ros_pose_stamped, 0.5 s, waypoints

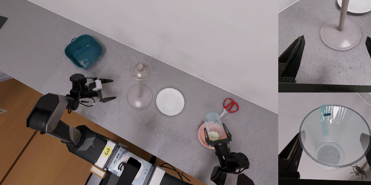R 369 -291 159, 81 52 -25, -58 71 -40, 80. L 311 265 161, 62 -71 -33, -75 -66 -1, 88. Camera 128 7 990, 27 14 -95, 46 -89 0
right_pose: {position: {x: 0.3692, y: -0.2911, z: 0.1587}, orientation: {x: -0.377, y: 0.697, z: 0.045, w: 0.609}}
right_gripper: {position: 0.0804}
left_pose: {position: {x: 0.3108, y: 0.2650, z: 0.1606}, orientation: {x: 0.743, y: -0.341, z: 0.527, w: 0.233}}
left_gripper: {position: 0.0879}

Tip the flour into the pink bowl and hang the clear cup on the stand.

right_pose: {position: {x: 0.3690, y: -0.2923, z: 0.1599}, orientation: {x: -0.377, y: 0.700, z: 0.042, w: 0.606}}
right_gripper: {position: 0.0397}
left_pose: {position: {x: 0.3106, y: 0.2648, z: 0.1607}, orientation: {x: 0.743, y: -0.340, z: 0.527, w: 0.233}}
left_gripper: {position: 0.0882}
